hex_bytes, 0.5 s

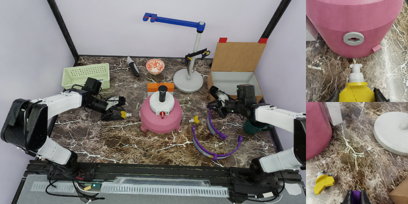R 289 773 507, -64 61 47, 58 -1 81, 10. L -147 768 452, 78 63 0, 1 -1 -100, 42. Camera 863, 0 83 56, 100 0 0

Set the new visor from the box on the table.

7837F98577F67F67FEFFF800800800800800800A78
